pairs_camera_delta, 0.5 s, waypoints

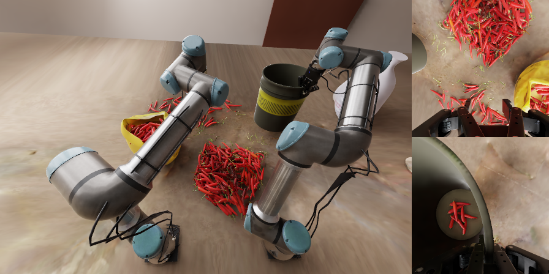R 542 -243 910, -1 60 80, 37 74 -56, 8. L -22 -189 804, 5 34 94, -87 48 -13, 56. Camera 985, 0 -62 -79

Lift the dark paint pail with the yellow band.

R: position x=-147 y=-7 z=+58 rotation rx=+2.9 ry=-22.9 rz=-25.7 grip=-8 | L: position x=+144 y=-78 z=+69 rotation rx=-6.0 ry=-1.4 rz=-14.0 grip=-6
